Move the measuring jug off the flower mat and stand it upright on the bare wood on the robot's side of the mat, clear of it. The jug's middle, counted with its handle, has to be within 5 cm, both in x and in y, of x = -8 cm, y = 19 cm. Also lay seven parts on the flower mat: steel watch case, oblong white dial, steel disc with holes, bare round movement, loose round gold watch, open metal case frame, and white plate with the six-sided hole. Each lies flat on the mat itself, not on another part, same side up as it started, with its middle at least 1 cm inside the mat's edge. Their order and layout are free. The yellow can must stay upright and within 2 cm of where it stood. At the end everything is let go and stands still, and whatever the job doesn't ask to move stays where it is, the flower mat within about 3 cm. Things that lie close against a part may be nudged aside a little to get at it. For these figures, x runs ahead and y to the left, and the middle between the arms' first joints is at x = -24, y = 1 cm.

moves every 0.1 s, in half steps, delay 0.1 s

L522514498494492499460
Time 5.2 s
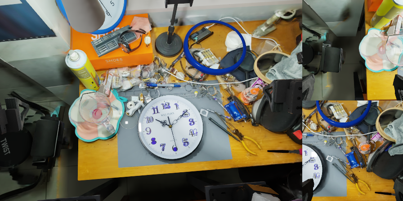C573 R581615291496588548600502506090 L417616282499589545600499504090

L544528496488486497460
L566542495481478494474
L568546492479468492494
L559548491479462494500
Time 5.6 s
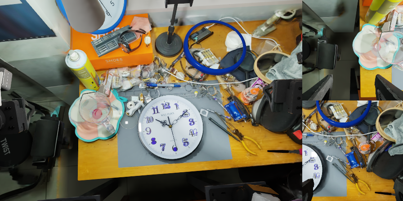C573 R581615291496588548600502506090 L426620282500592540600497506046

L557552489475458494500
L559554487473458494500
L559552487475458494500
L559554485473458494500
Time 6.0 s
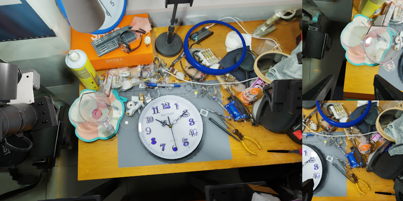C573 R581615291496588548600502506090 L438627283499595530598495520045

L561554483474456496500
L559552483474458496500
L561552481476460496500
L559552481476462498500
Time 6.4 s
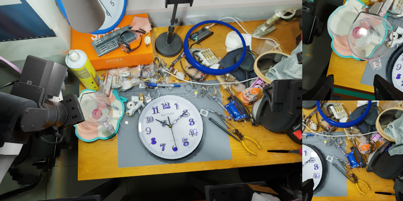C573 R581615291496588548600502506090 L449635282498598519594495535045

L563554481476464498500
L543542484480472498500
L537542485482472496500
L533540487482472496500
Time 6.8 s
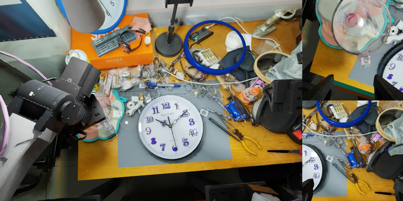C573 R581615291496588548600502506090 L459642281498600509588497547045

L535546485480474496500
L535546485480478498500
L525534486484482497500
L515528487490486499500
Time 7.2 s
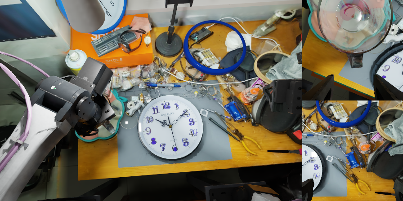C573 R581615291496588548600502506090 L464648281500600503582499557045

L507526485492492501500
L505528486492494501500
L505526488492496501500
L505524490494498500500
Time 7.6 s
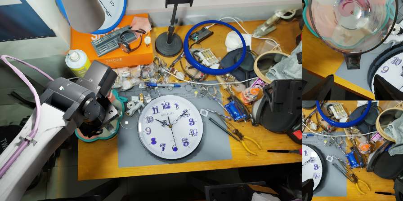C573 R581615291496588548600502506090 L465652281501600502580498560045

L505526488492498503500
L505526488492500503500
L503520488492500503500
L499516488492500503500
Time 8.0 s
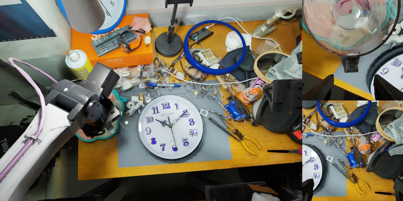C573 R581615291496588548600502506090 L466654281501600502580498560045

L499510486492498503500
L497510486492498503500
L497510484492498503500
L497510484492500503500
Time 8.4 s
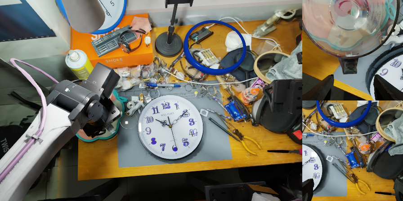C573 R581615291496588548600502506090 L466655281501600502580498560045

L497508486492500503500
L499504490494500502500
L497502490
L497500492
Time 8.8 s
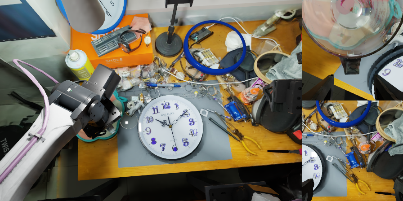C573 R581615291496588548600502506090 L466656280500600500580500560045

L498498496
hold
hold
hold
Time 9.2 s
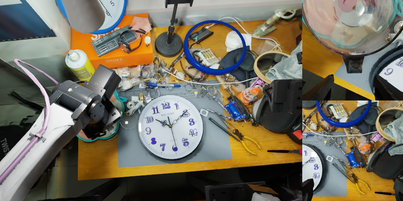C573 R581615291496588548600502506090 L466656279500600499580501560045

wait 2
L502516500
L504530496
L504532496
L506532501
L509526509506500498500
